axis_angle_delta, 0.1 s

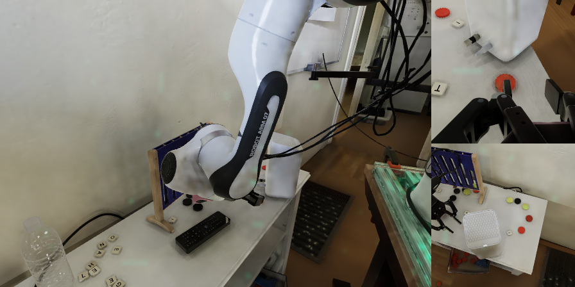R 428 -45 58, -46 -68 -58, -84 54 3, 43. Camera 336 571 515, 31 -85 -42, -94 -35 0

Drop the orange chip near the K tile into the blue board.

position: 1.1 -0.7 -0.4; rotation: -0.89 0.06 0.46 4.2; gripper: 4.2
